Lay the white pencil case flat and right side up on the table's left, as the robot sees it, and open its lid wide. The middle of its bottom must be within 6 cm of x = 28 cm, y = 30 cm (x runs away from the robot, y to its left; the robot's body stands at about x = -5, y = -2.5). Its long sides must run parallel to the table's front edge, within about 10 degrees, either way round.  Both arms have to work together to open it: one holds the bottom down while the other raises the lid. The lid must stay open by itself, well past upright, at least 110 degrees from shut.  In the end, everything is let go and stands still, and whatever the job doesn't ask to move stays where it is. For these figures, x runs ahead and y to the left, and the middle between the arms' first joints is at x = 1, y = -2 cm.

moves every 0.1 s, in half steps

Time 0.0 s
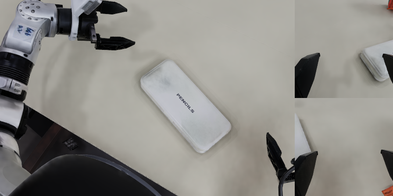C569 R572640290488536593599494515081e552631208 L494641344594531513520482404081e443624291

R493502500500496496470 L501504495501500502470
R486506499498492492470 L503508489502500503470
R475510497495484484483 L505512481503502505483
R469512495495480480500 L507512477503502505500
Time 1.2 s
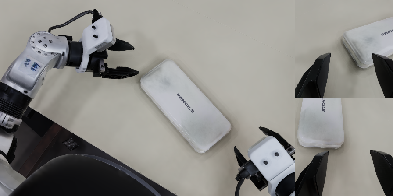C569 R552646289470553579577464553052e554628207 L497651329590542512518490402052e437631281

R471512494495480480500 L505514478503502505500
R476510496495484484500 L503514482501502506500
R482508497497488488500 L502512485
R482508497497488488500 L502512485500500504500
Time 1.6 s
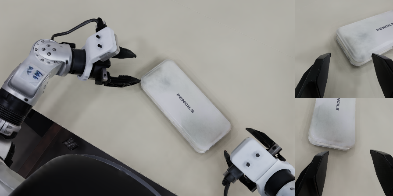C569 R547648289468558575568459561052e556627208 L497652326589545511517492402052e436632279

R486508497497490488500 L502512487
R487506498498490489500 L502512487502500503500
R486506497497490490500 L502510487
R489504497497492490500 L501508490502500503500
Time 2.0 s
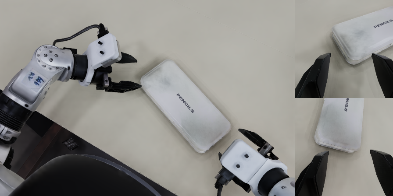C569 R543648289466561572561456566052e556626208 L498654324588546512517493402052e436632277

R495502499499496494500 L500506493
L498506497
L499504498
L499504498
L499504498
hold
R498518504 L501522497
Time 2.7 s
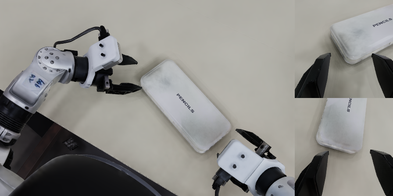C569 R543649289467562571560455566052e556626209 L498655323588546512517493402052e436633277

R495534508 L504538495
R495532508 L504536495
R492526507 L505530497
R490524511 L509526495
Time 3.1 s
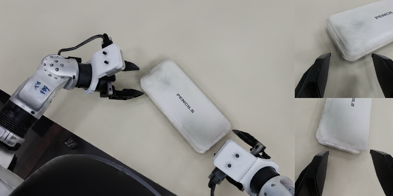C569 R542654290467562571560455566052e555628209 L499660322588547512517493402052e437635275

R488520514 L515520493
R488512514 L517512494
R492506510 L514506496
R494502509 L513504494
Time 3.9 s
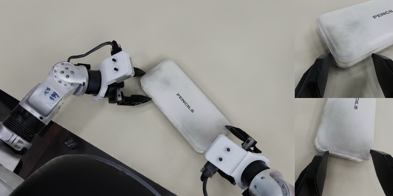C569 R540656293467562571560455567052e554630212 L503663321587547513518494402052e439636275

R492498510 L512498488
R492498507 L510500489
R492496507 L507500489
R491496505 L507500489
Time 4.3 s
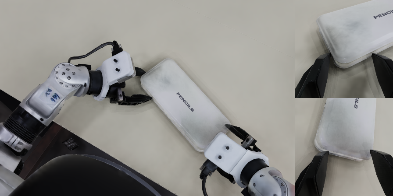C569 R540656293468563571560455566052e554630213 L503663321587548515520495402052e439636274

R491496505 L507500489
R493496504 L507500489
R493496504 L507500489
R495496503 L507500489
R495496503 L507500489
R484494508501494502500 L494498490497502499500
R472490512501492502500 L483496491
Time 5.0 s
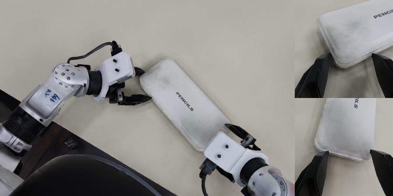C569 R540656294468563571559455567052e554630214 L503663321586548516520496402052e439636274

R457486517503488501500 L466496495497498499500
R445482521503484501500 L454494497496496498500
R434480526504480500500 L442492500497494495500
R428482527503478501500 L437488503497494495500
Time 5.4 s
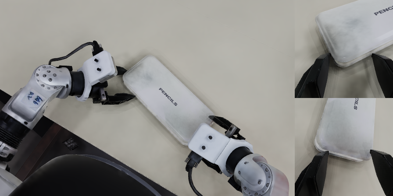C569 R531655298462563567553456572052e553631220 L492663322584550521527496404052e433635270

R422488529503478501500 L432488504499492494500
R418492531503476501500 L429488506499492494500
R442498521503484501500 L454486502500496493500
R440496520503484501500 L454486502500498493500
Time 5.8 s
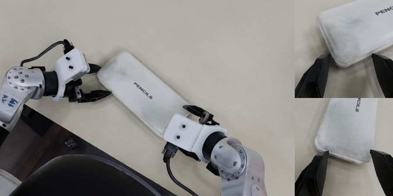C569 R520654302455563563546456577052e551631228 L480663324582550527534495406052e429633267

R431494525503480501500 L444488504500496493500
R438492526503482501500 L449490505499496494500
R436494525503482501500 L447490504499496494500
R425492527504478502500 L439490507500494496500
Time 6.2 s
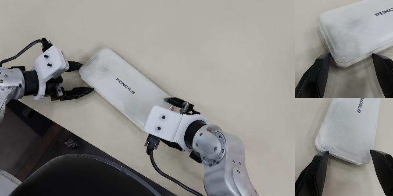C569 R509654307450564558538456582052e547631236 L469663326581549532540495408052e426631265

R435492523504482502500 L447490504500494496500
R432492523504480502500 L447490504501494495500
R422490526504478502500 L439490507501494495500
R435490520504482502500 L451490504501496495500
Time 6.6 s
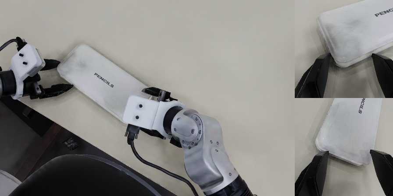C569 R499655311445565552530456585052e542630243 L457663328579549538546495411052e424629264

R436490518505480504500 L451490504500496496500
R433488520505480504500 L449490505500496496500
R440488517505484504500 L457492503
R447492513503486505500 L463494501501498497500
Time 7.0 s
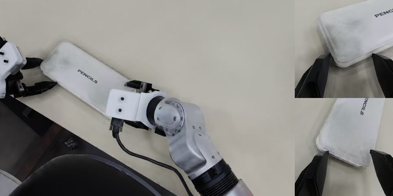C569 R491655314441565548523456587052e538628248 L450663329577549541550494413052e423628265

R450494514503486505500 L469494503502498496500
R448492515503486505500 L467494504501498497500
R461492509505490504500 L479494501
R465490507504494507500 L485496498501500497500
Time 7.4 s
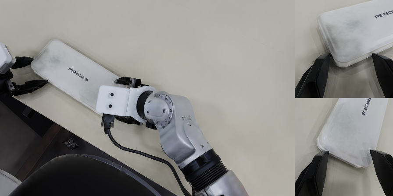C569 R486656316439565545518457588052e533627252 L444663330576548543552494415052e423627266

R465488507502496508500 L486498497
R463488508501496509500 L485498498
R465488507501496509500 L488500496
R470490504497500511500 L498504492499502498500
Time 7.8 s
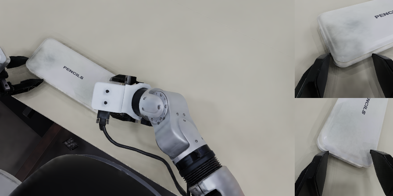C569 R484657318438565544518457589052e531626253 L441663331576547546554495416052e424627267

R475492501492504514500 L504508488
R477492500492506514500 L511508487
R476490498495504510500 L511508487497506499500
R475490497498500508500 L509506488497506499500
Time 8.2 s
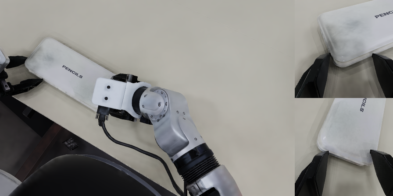C569 R484657319438565544524462589052e530626254 L441663331574547548556496417053e424628266

R475488497500498507500 L509504488497506499500
R475488497502496508500 L509504488496506498500
R475488497502496508500 L509504488496506498500
R475488497502496508500 L509506488496506498500
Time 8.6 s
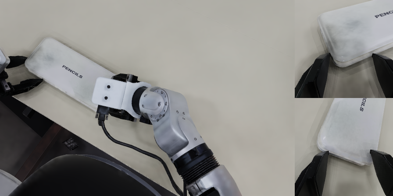C569 R484657319438565544524463590052e530626254 L441663331574547548556497417053e424628266

R475488497502496508500 L509504488496506498500
R475488497502496508500 L509504488496506498500
R475490497497498511500 L509506488496506498500
R475490497490502515500 L511508487496506498500
R476490498487504517500 L511508487496506498500
R476490498485504518500 L510510485496508498500
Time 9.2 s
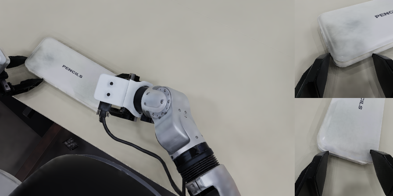C569 R485658319437565542529469591052e529625254 L441663331574546549556497417053e424628266

R475486497484502519500 L510510485495508499500
R475484497484500519500 L511510484495508499500
R475482497480498521500 L510512482492508498500
R475480497481498523500 L510512482493506497500
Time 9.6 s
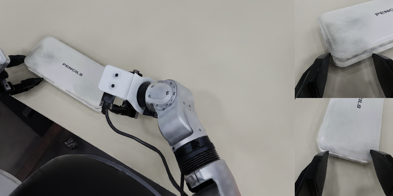C569 R485658320434565538533479592052e528624256 L441663332574546549556498417053e424628266

R475480497480498524500 L510512482493506497500
R475480497480498524500 L510512482493508500500
R476482496478500525500 L510510482493508500500
R476484496476504526500 L510510482492508498500
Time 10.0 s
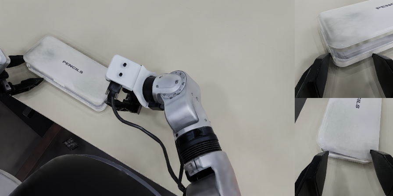C569 R486657320428562531537496593052e526619259 L441663332574546549557498418053e424628266

R476484496473506528500 L509510483493508497500
R478486495471506529500 L507510484493508497500
R478486495476504526500 L505510485493508500500
R479486492483504522500 L504510484493508500500
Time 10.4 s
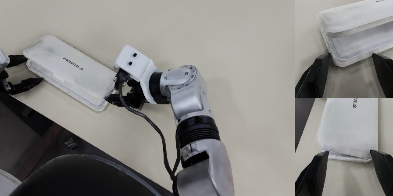C569 R487656321422557527541514590052e523614262 L441663332574545549556498417053e424628267

R479484492490500515500 L502508487493508500500
R481482495495498510500 L497506490493508500500
R489482497499496510500 L494502490493506500500
R496484500502496511500 L490496492495506499500
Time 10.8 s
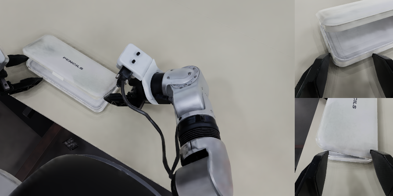C569 R487655320420554526542520589052e523614262 L441663332576546547554496416053e424628268

R508486498505500509500 L486492492496498498500
R517488494507504508500 L481492493498492497500
R518490487515510505500 L482478494503482493500
R514492485520510502500 L480472498505474492500
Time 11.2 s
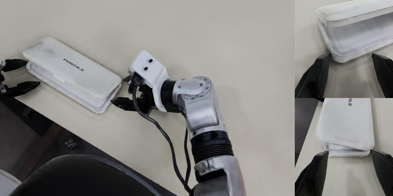C569 R491656318419549532546518587052e530622257 L440663329575545548556493418052e423628265

R504488491517504501500 L488470503506478494500
R497494495520506498500 L490472506509480495500
R501506497521512496500 L490478503509480495500
R497504495517510497500 L488484503507482496500
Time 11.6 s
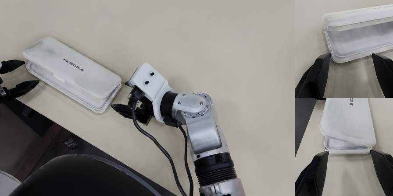C569 R491656316421545542551509586052e532629250 L440660328572541557564493424052e422628258

R497502499516508495500 L490486503505486497500
R493504500517508494500 L490488503503488498500e493492485
R493512497517510494500 L491490501503488498500e492492484
R493508497517508494500 L494492501503490498500
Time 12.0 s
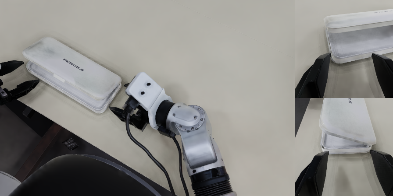C569 R491658316425542551556500583052e532633246 L440659328569538561568493427052e422628256

R496502498511502495500 L493492504503492498500
R497498499505498497500 L490496503502494499500
L488498503
L487498501
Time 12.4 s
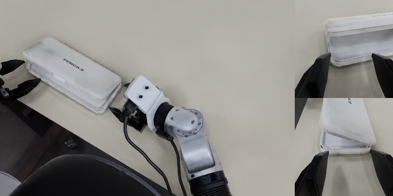C569 R491657316426542553557497582052e532634244 L441658328569537562569493428052e422629255

L487498501
L488498503
L492498502
L494498501
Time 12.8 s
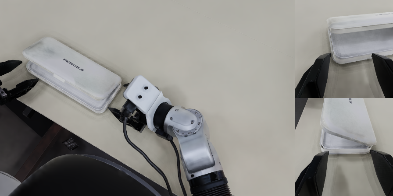C569 R490658316426542553556497582052e532634244 L439658328568537563570493429052e422628255

hold
hold
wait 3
R499498498508508498500 L508502502500494500500
R497498499516514495500 L516502504500488500500
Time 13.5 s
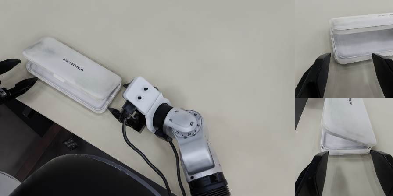C569 R490657315427540555558495581052e532635243 L439658328566537565572494431052e422629254

R497498499518516491500 L525502503502486499500
R498498501520516490500 L528506504501486497500
R493498504515520493500 L531510505501484497500
R486498508511524495500 L534516505500480500500
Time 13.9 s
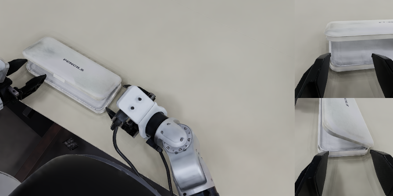C569 R490657315435537567567485573052e530638239 L443659330559535572579494439052e424631251

R482496513505522497500 L524522502498488501500
R479498512503520498500 L514526496
R486496511498518501500 L503528493
R489496509496516505500 L502528492
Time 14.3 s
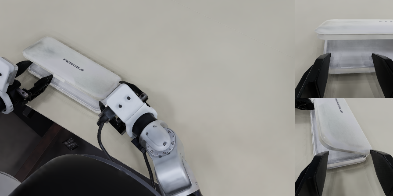C569 R487655317444536574575483564052e525639238 L445660330556534575581495442052e426632250

R497488511494514509500 L502526492
R500492507494510506500e493498504 L501524490494500501500e505504497
R501488509494510509500 L503524489491500501500
R496490505495504508500e500496507 L503524489491500501500e504504495
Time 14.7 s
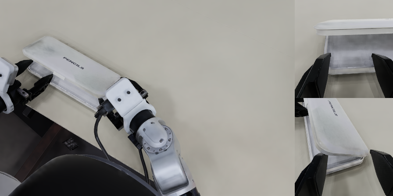C569 R488654319448537577579488560052e524639239 L445660330557533576581496441052e426633250

R502480511492506510500 L503524489491500501500
R508470521493508511500 L503524489491500501500
R517466532491510512500 L501522490491500501500
R520468537491508512500 L501522490491500501500
